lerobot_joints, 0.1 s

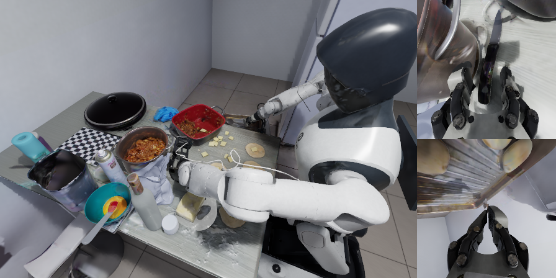R joints -33 2 4 -107 -140 -24 3, 399 -470 141, 61 -5 -79, 51 79 35, 2. L joints 153 66 -123 -80 1 4 14, 632 100 302, 68 -55 -49, -73 -49 -48, 50. Camera 265 591 1045, 25 -65 -71, -93 -36 0
{"right_j1.pos": -33.3, "right_j2.pos": 1.5, "right_j3.pos": 3.7, "right_j4.pos": -107.3, "right_j5.pos": -140.1, "right_j6.pos": -24.1, "right_j7.pos": 3.2, "right_grip.pos": 1, "left_j1.pos": 152.9, "left_j2.pos": 66.4, "left_j3.pos": -122.5, "left_j4.pos": -79.8, "left_j5.pos": 0.9, "left_j6.pos": 3.9, "left_j7.pos": 13.9, "left_grip.pos": 42}

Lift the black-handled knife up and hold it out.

{"right_j1.pos": -35.2, "right_j2.pos": -2.3, "right_j3.pos": 1.7, "right_j4.pos": -102.2, "right_j5.pos": -140.4, "right_j6.pos": -21.2, "right_j7.pos": 5.1, "right_grip.pos": 0, "left_j1.pos": 154.9, "left_j2.pos": 67.9, "left_j3.pos": -123.2, "left_j4.pos": -77.1, "left_j5.pos": 0.5, "left_j6.pos": 3.5, "left_j7.pos": 14.1, "left_grip.pos": 38}
